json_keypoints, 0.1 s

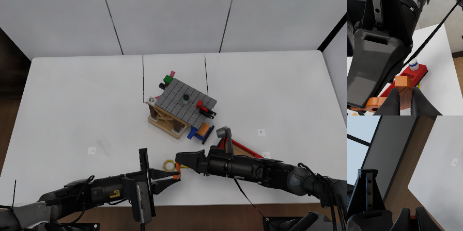R 186 -6 214, 25 95 -17, 39 -26 -88, 5. L 137 10 212, 19 -96 -21, -93 -11 -35, 9. Camera 1 4 861, 43 1 -90, -3 -100 -2
{"right": {"points": [156.6, -120.5, 234.7, 181.2, -2.8, 224.8, 190.9, -9.3, 202.9]}, "left": {"points": [114.2, 125.5, 236.6, 123.2, 8.7, 206.7, 149.9, 11.8, 216.8]}}

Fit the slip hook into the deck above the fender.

{"right": {"points": [156.6, -121.0, 234.6, 182.4, -4.0, 222.3, 190.0, -9.2, 204.5]}, "left": {"points": [112.9, 125.3, 238.0, 126.5, 9.0, 209.9, 145.0, 11.1, 217.2]}}
